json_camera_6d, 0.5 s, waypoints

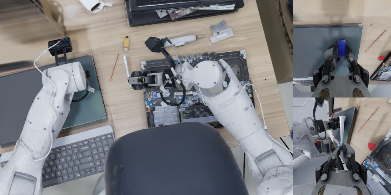R -46 -52 1118, -92 4 40, 39 -11 91, 8. L -227 -71 1197, -5 -10 99, 97 -24 3, 19. Camera 1216, 0 -16 -99
{"right": {"position": [-0.046, -0.052, 1.118], "rotation": [-0.081, -0.993, -0.086, 0.389, -0.111, 0.914], "gripper": 0.008}, "left": {"position": [-0.227, -0.071, 1.197], "rotation": [-0.238, -0.965, -0.113, 0.970, -0.243, 0.026], "gripper": 0.019}}

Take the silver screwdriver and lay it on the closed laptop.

{"right": {"position": [-0.057, -0.053, 1.116], "rotation": [-0.084, -0.993, -0.084, 0.369, -0.110, 0.923], "gripper": 0.000}, "left": {"position": [-0.229, -0.073, 1.197], "rotation": [-0.237, -0.964, -0.118, 0.969, -0.243, 0.034], "gripper": 0.035}}
